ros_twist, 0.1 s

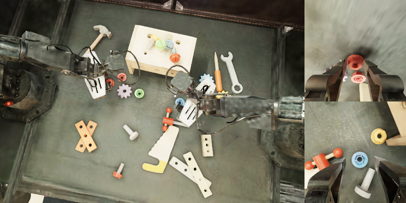R 58 -77 50, 20 42 -88, 90 -43 0, 49. L 87 189 19, 13 -26 -96, 90 44 1, 30. Camera -104 -7 695, 21 4 -98, 17 -99 0

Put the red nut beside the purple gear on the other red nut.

right_twist: {linear: {x: 0.000, y: 0.000, z: 0.000}, angular: {x: 0.00, y: 0.00, z: 0.00}}
right_gripper: {position: 0.048}
left_twist: {linear: {x: 0.023, y: -0.033, z: 0.121}, angular: {x: -0.07, y: 0.02, z: 0.83}}
left_gripper: {position: 0.000}
